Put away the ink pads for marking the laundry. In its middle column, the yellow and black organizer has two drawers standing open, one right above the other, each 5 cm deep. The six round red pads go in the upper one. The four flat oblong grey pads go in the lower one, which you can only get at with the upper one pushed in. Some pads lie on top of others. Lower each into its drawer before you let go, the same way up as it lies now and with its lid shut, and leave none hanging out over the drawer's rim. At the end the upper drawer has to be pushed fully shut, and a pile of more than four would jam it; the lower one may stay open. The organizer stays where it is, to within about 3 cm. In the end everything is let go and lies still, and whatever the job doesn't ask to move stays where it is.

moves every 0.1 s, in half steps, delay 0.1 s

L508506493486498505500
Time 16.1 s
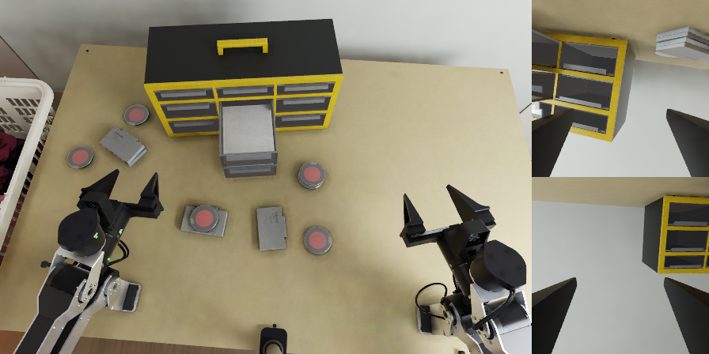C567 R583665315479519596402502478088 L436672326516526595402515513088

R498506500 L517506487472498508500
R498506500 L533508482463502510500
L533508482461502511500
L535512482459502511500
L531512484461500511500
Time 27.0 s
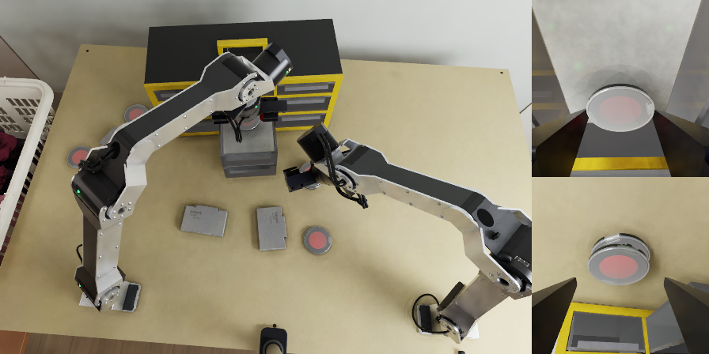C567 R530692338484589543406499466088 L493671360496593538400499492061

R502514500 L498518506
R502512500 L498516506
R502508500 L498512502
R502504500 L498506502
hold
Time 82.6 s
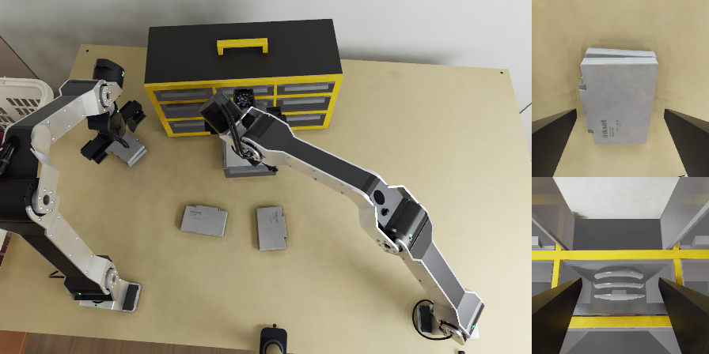C567 R492672366493563577400499492077 L414695355479597514443499418084

R505502508 L502504498
R505504508
R505502508
R505502508
R505502508
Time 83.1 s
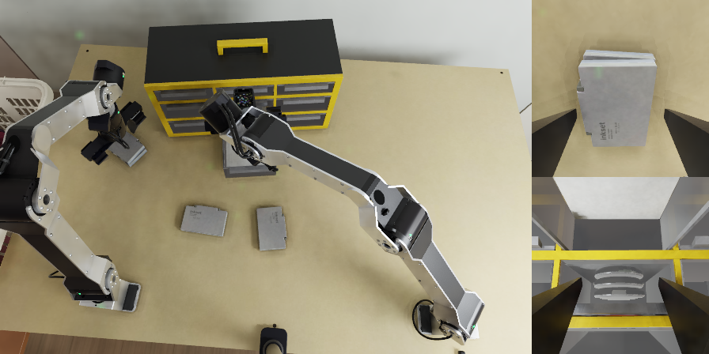C567 R492672366493563577400499491077 L414695355479597513443499418084

R505500492496502498500 L500500500500500500469
R507496478492502499500 L500500500500500500469
R521492459486502499500 L500500500500500500480
R531488446482500499500 L500502500500500500494
R547480447484498499500 L500486498500500500494
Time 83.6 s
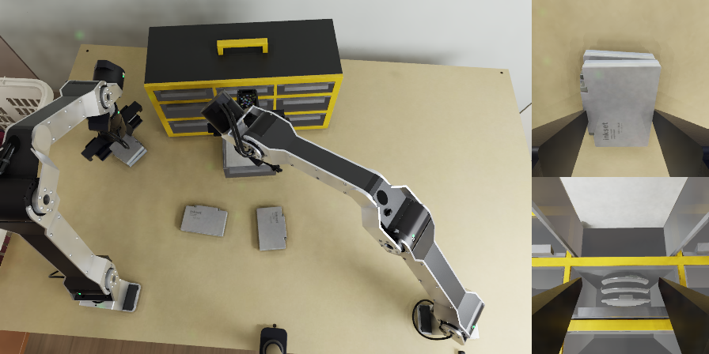C567 R495673363495568573400499493077 L414695355479597513444499417059

R557482452488498499500 L500470498500500500494
R565486458488500499500 L511448487502500500504
R572486465488502499500 L523430482504502502500
R572486469490500501500 L536432472506512502500
R572488469490500501500 L544442465506520500500
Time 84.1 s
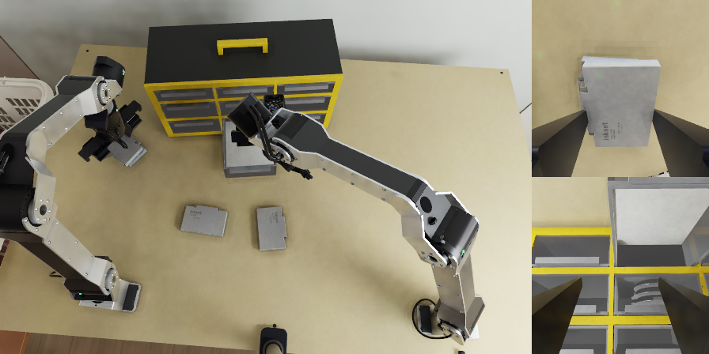C567 R506671354495575565400499492077 L415690352479597511444497417059

R572488469490500499500 L547454455506524500500
R570488469490500499500 L549464449504526500500
R570488469490500499500 L555468452504526500500
R572492467490500499500 L559470456502524500500
R572492467490500499500 L568474468502524500500
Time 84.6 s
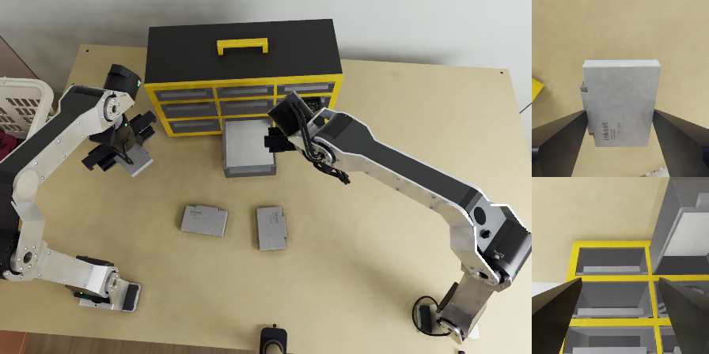C567 R524669348495581558400499492077 L428680341481597517429498429059

R572492467488500499500 L573476477504526500500
R574490469488502499500 L576480493502526500500
R574490469490502499500 L574482501502524500500
R570492467490500499500 L575484515504524500500
R564494470490500499500 L567492516502522500500
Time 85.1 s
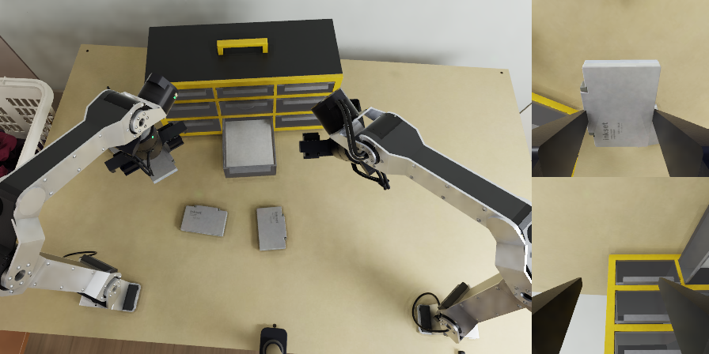C567 R541668342496586550400499492077 L444677337485597521417499445059

R545494477494500500500 L549494515500516500500
R537496480494500500500 L539494513500512500500
R533498480494500500500 L537494512500512500500
R533498484494502498500 L535494510500512500500
R525498484 L529496508500512500500
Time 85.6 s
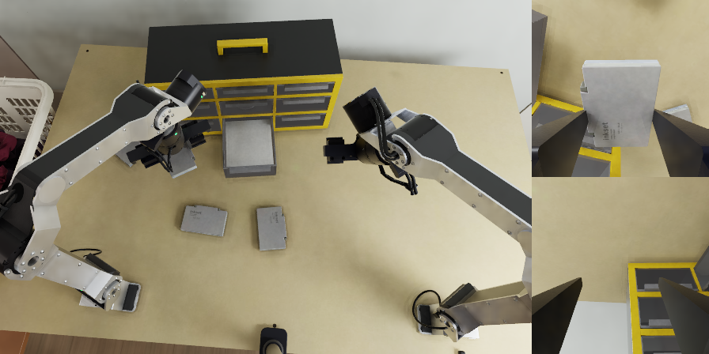C567 R551667338496589546400499493077 L455676340488597523411499454059

R517500487 L518496507500508500500
R515500487496500498500 L516494505502506500500
R515500489 L516494505502506500500
R515500489 L518494505500506500500
R515500489496498500500 L518494507500506500500
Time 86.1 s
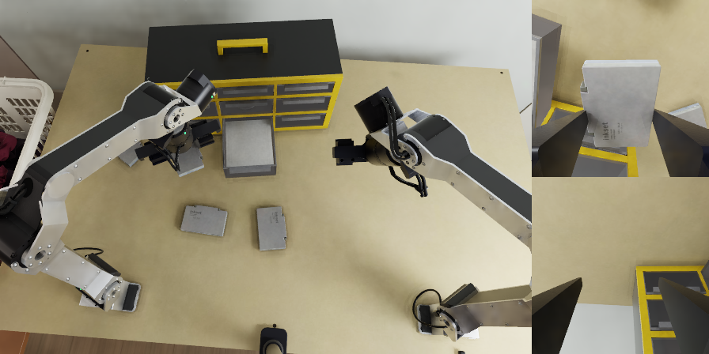C567 R555667337496590544400499493077 L459676341489597523409499458059

R515500487 L518494507500508500500
R511500489 L514496505502506500500
R505502490 L508496503
R503502492 L504494502
R502502494 L502494500
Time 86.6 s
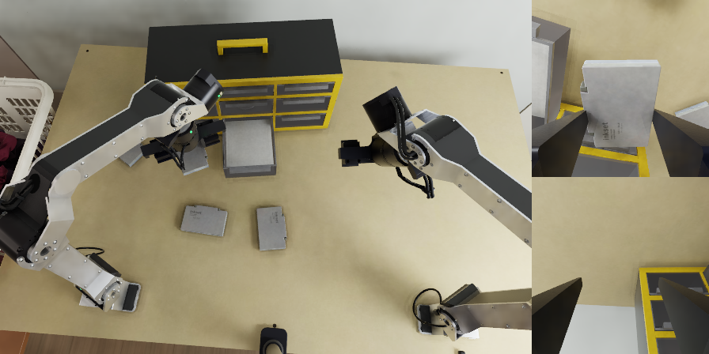C567 R557666336496590543400499492077 L462676342489597523408499461059

R502502494 L502494502
R502502494 L502494502
R502502494 L502496502
R500500496
hold
hold
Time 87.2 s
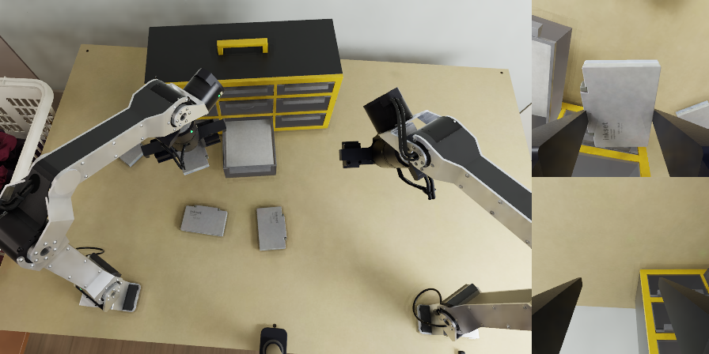C567 R557667336496590543400499492077 L462676342489597523408499461059

hold
L514498505500504500500
L529498508500510500500
L547498513498516500500
L557502514498518500500
L565502516498520500500
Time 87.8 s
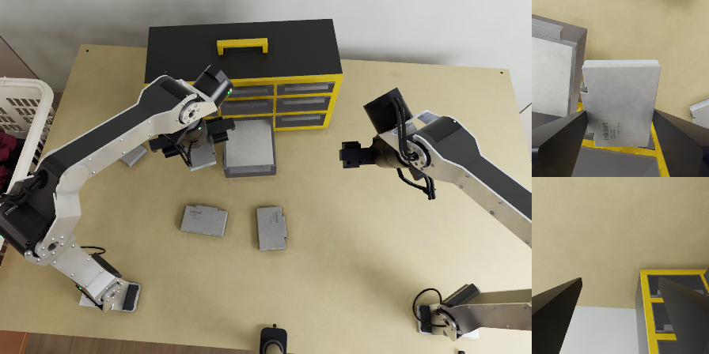C567 R557667335496590543400499492077 L468674344491596525405500469059

L569502516498520500500
L571504515498520500500
L571508517498522500500
L567522516498520500500
L563532516498518500500
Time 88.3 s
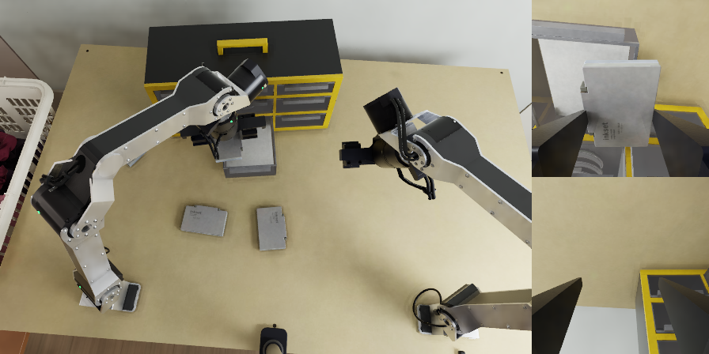C567 R557667335496590543400499492077 L484674348496596527401500486059

L551550511496512502500
L537556508
L520548503
L508542499
L502538498
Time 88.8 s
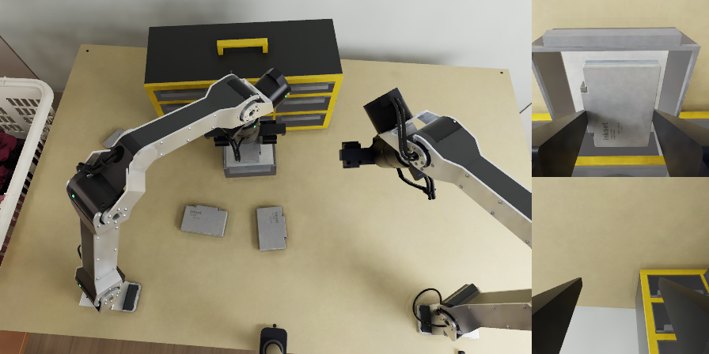C567 R557667335496590543400499492077 L493682351497596526400499493059

L500536496
L500532496
L498524496
L498520498
L498520498
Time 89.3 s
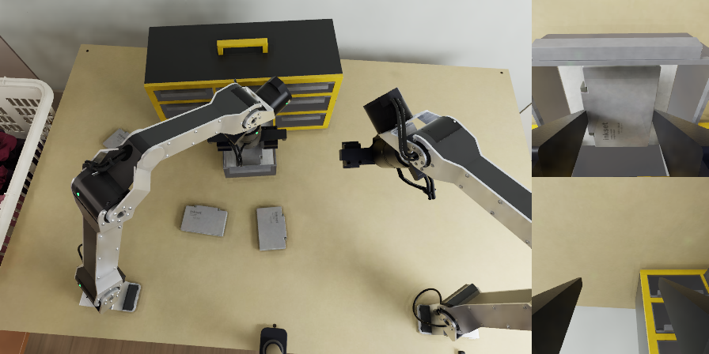C567 R557667335496590543400499492077 L493688351497596526400499493059

L498522498
L496524496
L496522496
L496516496
L498510496
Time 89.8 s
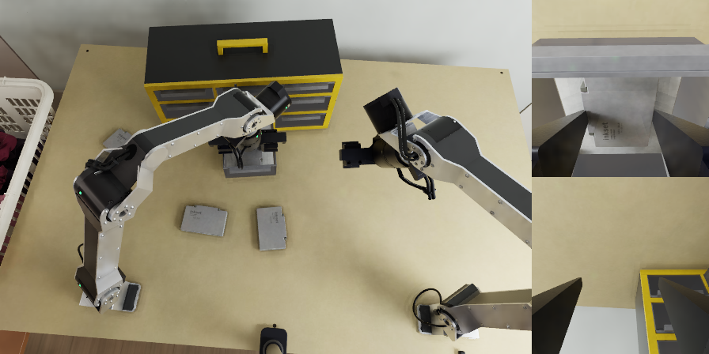C567 R557667335496590543400499492077 L493691351497597526400499493059

L498506498
L498506498
L498506498
L498504498
L498504498
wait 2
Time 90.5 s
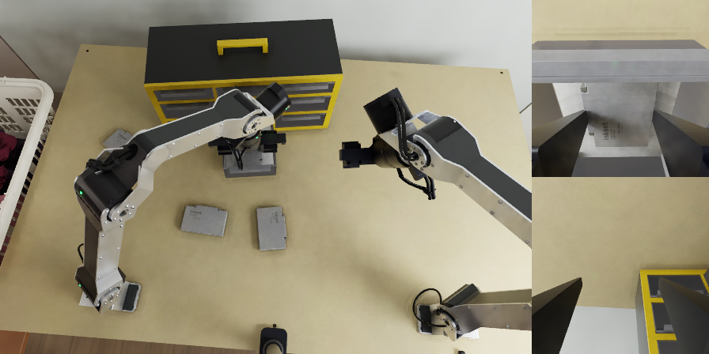C567 R557667335496590543400499492077 L493692350497597526400499493059

hold
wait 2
R492502497500496500500 L500500500500500500514
R484504493498492500500 L500500500500500500508
R471506492500486500500 L500498500
R467508490500482500500
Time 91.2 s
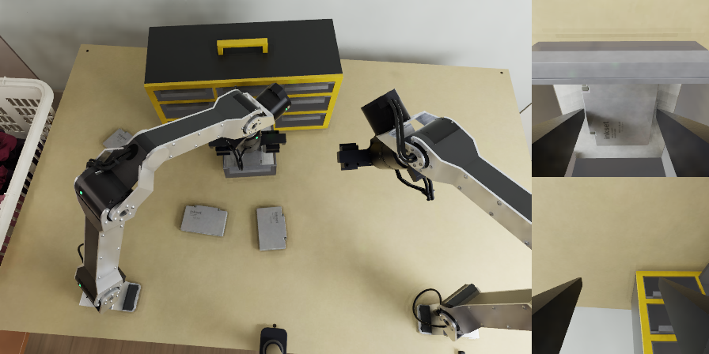C567 R555667334495591542401499489077 L493692350497597526400499493068

R459510487500478500500 L500482498
R457514487500478500500 L500466498
R455516487500476500500 L496440496
R457516487500476500500 L492420497
R471512492500486500500 L496434500504500496500
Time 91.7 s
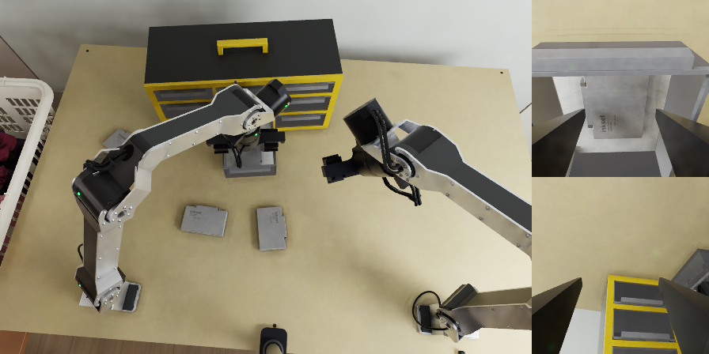C567 R546668331487590541404499471077 L492687349495597524400497493067

R471510492498486500500 L478446495504498496500
R463512488500482498500 L455452487
R469510492500486500500 L457462489
R467510492500484500500 L451470489502498498500
R461510490500480500500 L439482484502496498500
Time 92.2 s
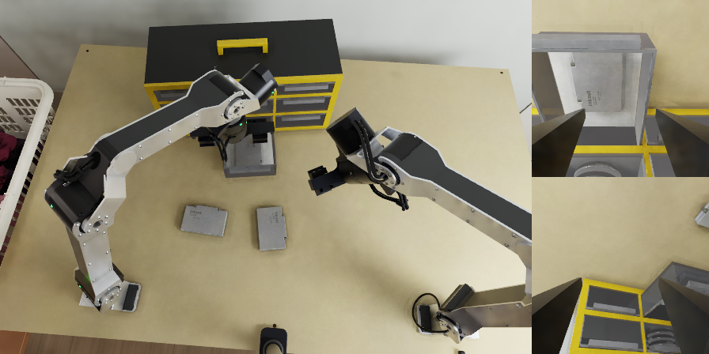C567 R539671328483591537409500458077 L486676347497597525400499491067

R453512487500476500500 L423488481
R451510487500476502500 L423488481502496500500
R451510489500476502500 L425490481502494500500
R451510489502476500500 L427492481
R451512489502476500500 L427492481502496498500
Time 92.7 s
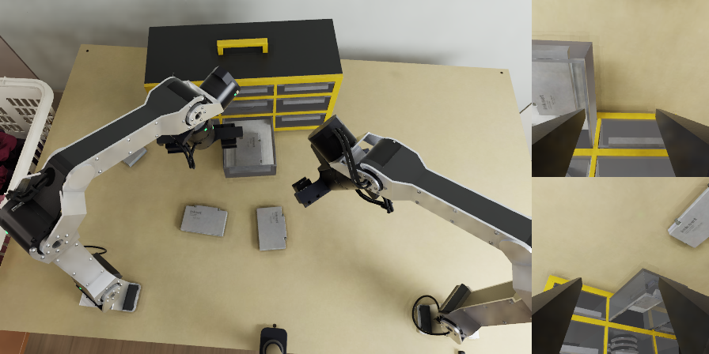C567 R529673324476591533419500441077 L469675343495597524401498488067

R449512487500476500500 L427492481502494498500
R451512487500476502500 L427490481502494498500
R449510487500476502500 L427492481
R451510487500476500500 L427492483502494498500
R449512487500476500500 L427492483502494500500
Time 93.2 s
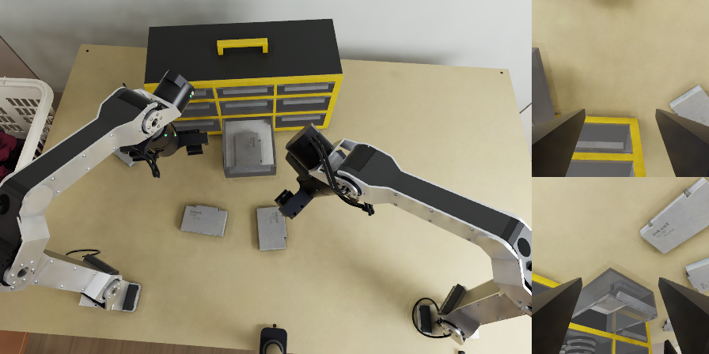C567 R518676320470591527433500425077 L452675338495597524401498485067

R451512487500476500500 L425492489504494500500
R451512487500476502500 L426494495502494498500
R449512487500476502500 L428494507502486498500
R449512489502476500500 L431496515502478500500
R449512487502476500500 L441496522502470500500
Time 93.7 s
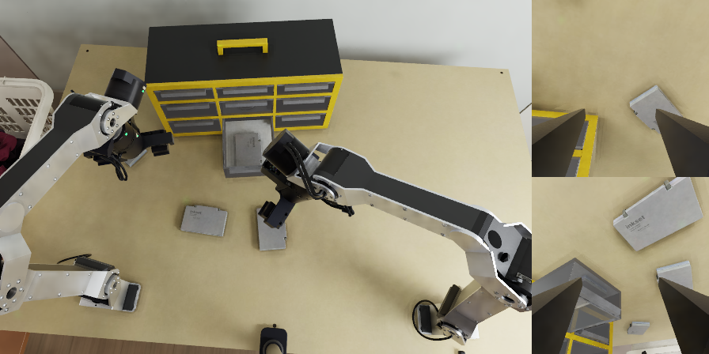C567 R507678316465591520450500413077 L436674337493597524403499477067

R451514487500476500500 L450498525502464500500
R451514487500476500500 L456498533500462502500
R451514487500478500500 L456498537500462502500
R451514485500478500500 L459498543500462502500
R457512487500478500500 L463500541498462502500
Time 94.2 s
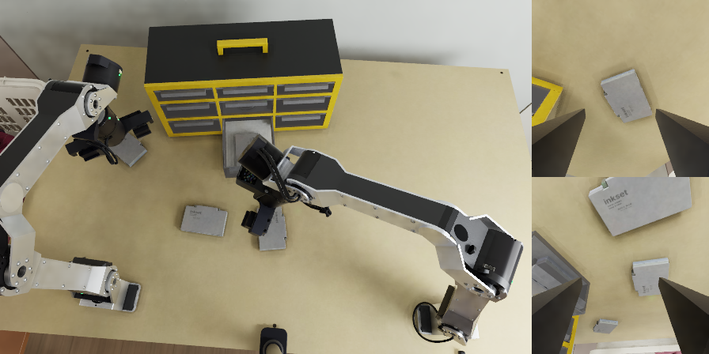C567 R495680313461591513469501405077 L425674344487597522414500449067

R473510492498486500500 L476502528498476500500
R480508495498492500500 L479502523498482500500
R482506495500492498500 L479500521500480502500
R482506495500490500500 L477498524500480502500
R484506495500492500500 L483500519498484502500
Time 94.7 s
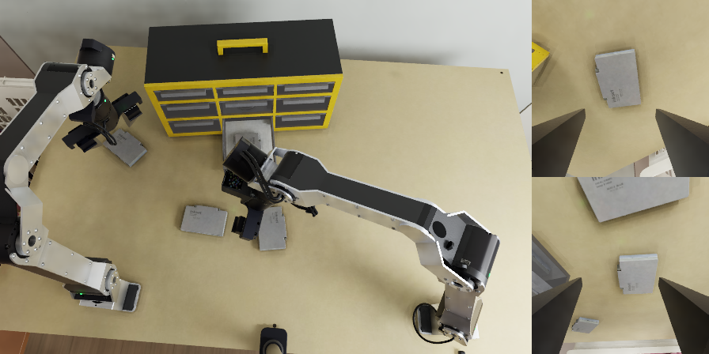C567 R489682311460591508480500402077 L419674350482597519427500432067

R488506499 L485498517498486502500
R488504497500494500500 L487500515498488500500
R490504497500494500500 L485498513500488500500
R490504497500494500500 L485500513500488500500
R490504497 L487498513500490502500
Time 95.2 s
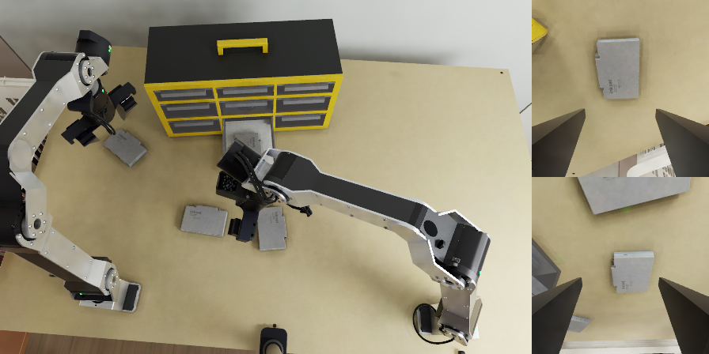C567 R487683310459591506484500401077 L417674354481597516435500424067

R492504499 L491498509500494502500
R496502500 L494498504
hold
hold
hold
hold
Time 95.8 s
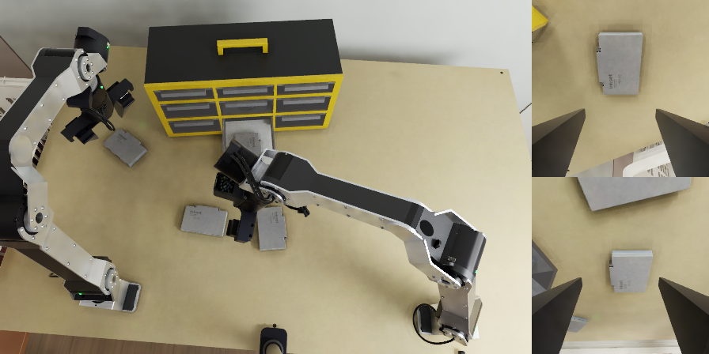C567 R486683310459591506486500401077 L415674355480597516438500422067

hold
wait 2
R486504499500498500508
R472510498500498500508
R452518495500500500505
R442524496
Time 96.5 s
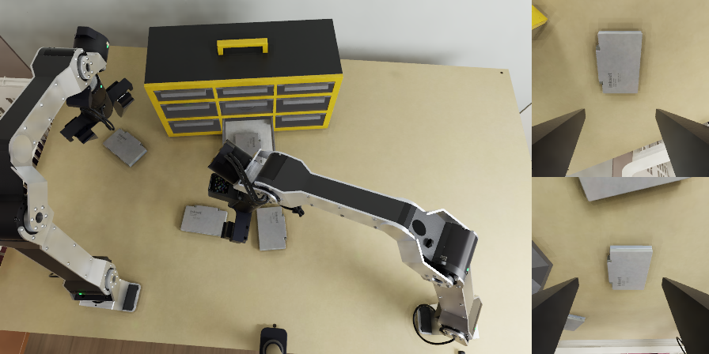C567 R482684309459591505487500401085 L415674355479597516438500421067

R438532498
R446536500
R464530500
R476530500
R480528501
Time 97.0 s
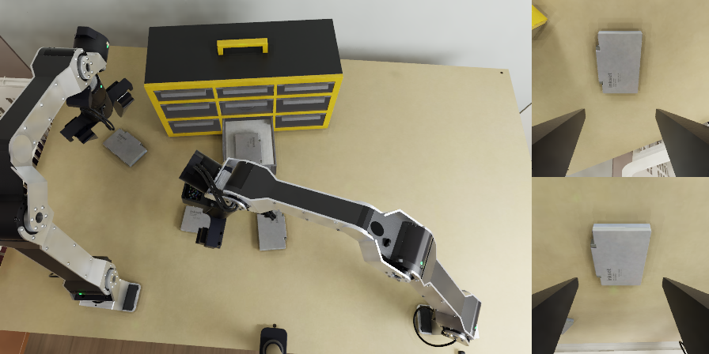C567 R470689308459591505487499401085 L415674355479597516438500421067

R482528503
R484524503
R490514505
R494512504
R496512504
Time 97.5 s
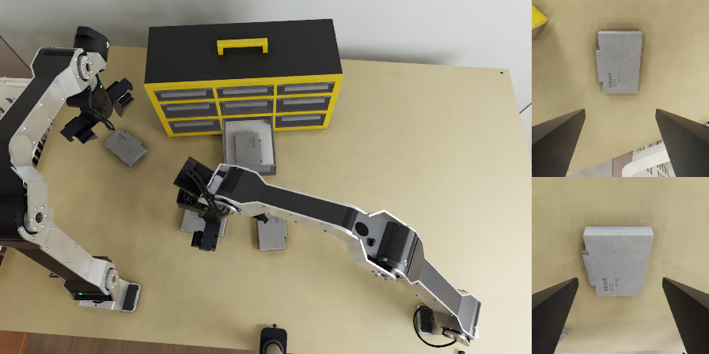C567 R468695308460592504487499401085 L415674355479597516438500421067

R498514502
R498516502
R500520502
R502514502
R502508502
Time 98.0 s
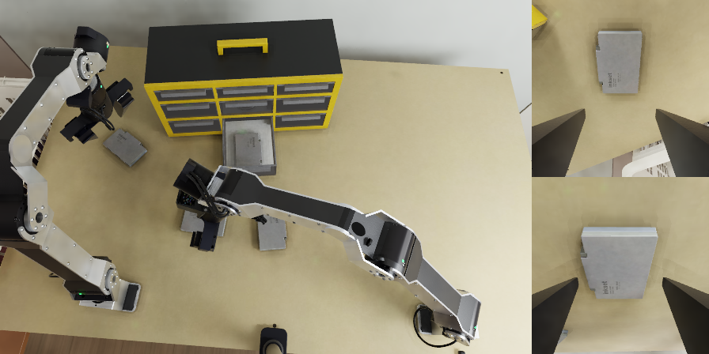C567 R467697308459591505487499401085 L415674355479597516438500421067

R500504502
hold
hold
hold
hold
hold
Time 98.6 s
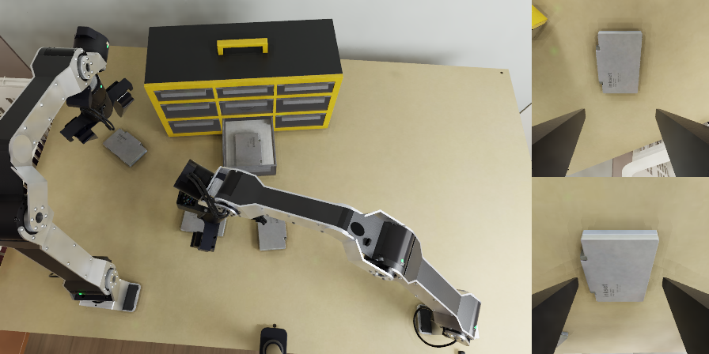C567 R467697308459591505487500401085 L415674355479597516438500421067

hold
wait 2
R500500500500500500468
R500502500500500500468
R500502500500500500480
R502502500500500500495
